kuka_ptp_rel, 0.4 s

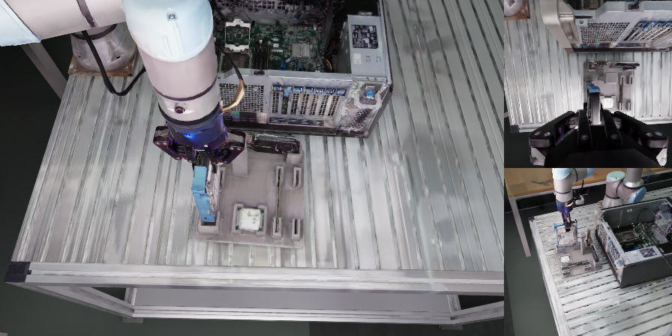R joints 21 -86 110 -114 -89 25, 405 303 167, 0 0 -100, 5 100 0, 25. Camera 682 388 700, -46 -1 -89, -3 100 0

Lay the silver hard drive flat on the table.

PTP_REL {A1 -3.36, A2 -1.36, A3 -1.93, A4 5.39, A5 4.68, A6 -4.48}
GRIP(0.1)
